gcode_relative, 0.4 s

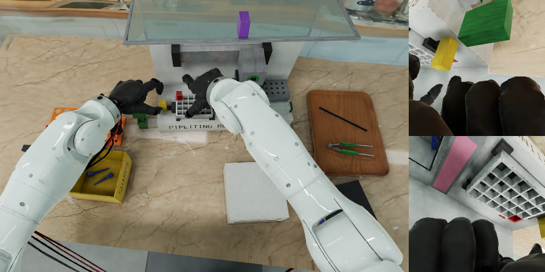R 578 54 105, -6 24 -97, -98 -20 1, 89, tips -67 -86 183, -53 -211 202, -24 -119 108, -11 -113 98, 0 -120 88. L 556 175 110, 9 -63 -77, 99 12 1, 41, tips -51 126 202, -39 171 197, -32 128 106, -16 126 95, -5 130 83. Camera 164 13 777, 41 3 -91, 9 -100 1

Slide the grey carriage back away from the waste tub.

T1 G91 G1 X0.2 Y0.1 Z0.3 A0.0 B0.0 C0.0 S90.9
T2 G91 G1 X-2.3 Y4.6 Z4.3 A0.0 B0.0 C0.0 S43.9
